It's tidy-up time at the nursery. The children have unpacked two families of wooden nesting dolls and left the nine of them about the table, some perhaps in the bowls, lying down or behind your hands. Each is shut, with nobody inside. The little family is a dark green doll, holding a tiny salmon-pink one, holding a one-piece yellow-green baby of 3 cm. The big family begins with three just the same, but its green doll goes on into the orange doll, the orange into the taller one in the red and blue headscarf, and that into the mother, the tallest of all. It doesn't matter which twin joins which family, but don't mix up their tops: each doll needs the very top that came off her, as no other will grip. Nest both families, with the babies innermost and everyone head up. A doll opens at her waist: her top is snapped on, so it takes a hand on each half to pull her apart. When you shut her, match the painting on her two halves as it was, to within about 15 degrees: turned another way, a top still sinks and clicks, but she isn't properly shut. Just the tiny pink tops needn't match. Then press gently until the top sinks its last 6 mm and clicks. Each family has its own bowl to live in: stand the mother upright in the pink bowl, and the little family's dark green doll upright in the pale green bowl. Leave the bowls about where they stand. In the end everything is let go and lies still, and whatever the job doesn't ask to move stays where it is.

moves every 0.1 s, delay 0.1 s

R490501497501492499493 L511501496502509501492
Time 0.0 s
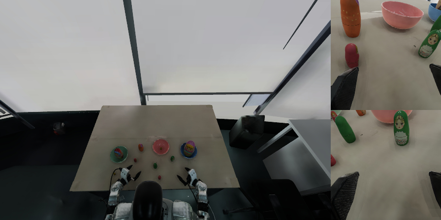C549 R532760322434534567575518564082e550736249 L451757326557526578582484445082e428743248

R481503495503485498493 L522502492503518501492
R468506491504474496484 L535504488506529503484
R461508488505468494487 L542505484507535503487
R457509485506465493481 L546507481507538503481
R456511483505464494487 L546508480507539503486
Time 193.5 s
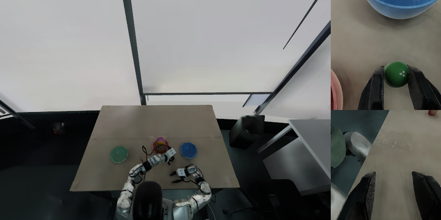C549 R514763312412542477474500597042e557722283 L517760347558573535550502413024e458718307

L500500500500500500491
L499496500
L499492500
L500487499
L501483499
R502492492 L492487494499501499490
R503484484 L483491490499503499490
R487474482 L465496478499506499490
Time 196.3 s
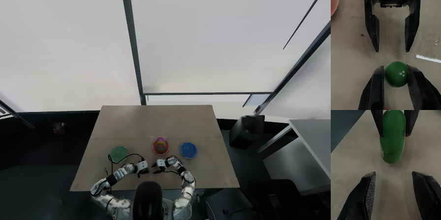C549 R480763328412542477475500597042e536726299 L470756324566573519526502403024e411713286

L499506500
L500506500
L501507500
L501509498
L501508499
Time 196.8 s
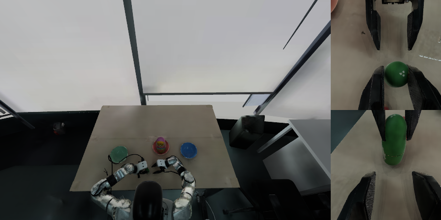C549 R480763328412542477474500597042e536726299 L469758324566573520527502404024e411714285

L501505499
L501502499
L501501498
L501501498
L501501499
L501501498
hold
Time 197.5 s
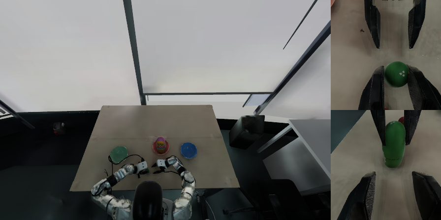C549 R480763328412542477474500597042e536726299 L469760324566573520527502404024e412715285

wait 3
R492502499
R485504497
R484506496
R488508497
R493506498
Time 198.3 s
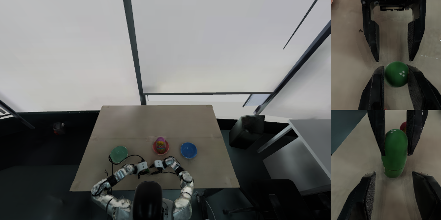C549 R475764326412541476473500596042e533727299 L470760324566573519526502404024e412715285

R493506498
R494506499
R493506499
R497505500
R497505500
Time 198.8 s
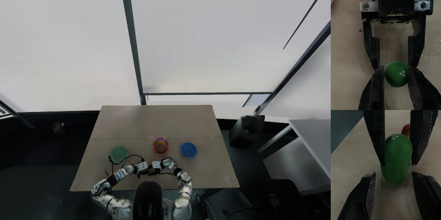C549 R472766325412541475473500596042e531728299 L470760324566573519526502404024e412715285

R496505499
R494505498
R495505499
R498505500
R500504501
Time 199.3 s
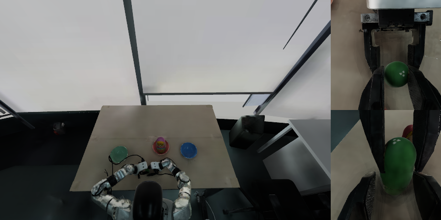C549 R469767324412541475473500596042e529729299 L470760324566573519526502404024e412715285

R501502501
hold
hold
R501501500500500499474
R501501500500500499474
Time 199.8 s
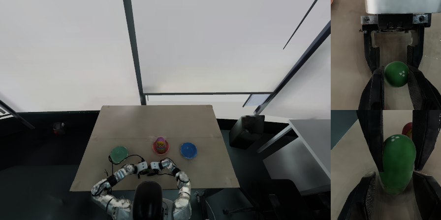C549 R469767325412542476473500596037e529729299 L470760323566573519526502403024e412715285

R501501500500500500486
R501501500500501500489
R501501500500501500489
R500501500500500500489
R500504499499500499490 L500498501
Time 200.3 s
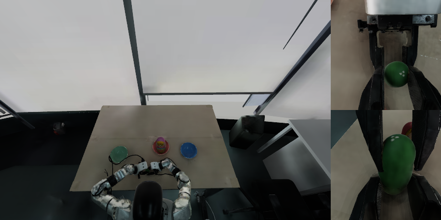C549 R469767325412542476474500596028e529729299 L470760323566573519526502403024e412715285

R500507500499500498490 L500496501501500499490
R501508500499501497490 L500491501502500498490
R501510500498501496490 L501487501503501497490
R503509499498501496490 L502483501503501497490
R505509500498501496490 L504480502502501497490
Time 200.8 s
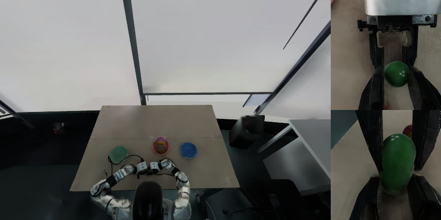C549 R468767324412541475472499596028e528729300 L468760323565573520527503404024e411714285

R506509500498501496490 L506478502501501497490
R506510500498502496490 L506477503501502498490
R505505500499502498490 L500489501
R504502500 L499492500498499502490
R504501500499501500490 L499493500
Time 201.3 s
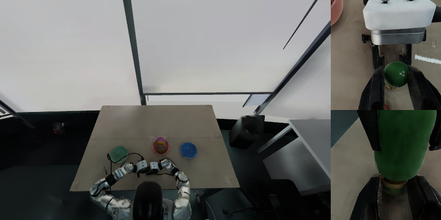C549 R468767325413542476473499596028e527729300 L470753324566572520525503403024e411711286

R503498499 L499493501
R502499499 L499496501
L499497501
L499497501
L499497502
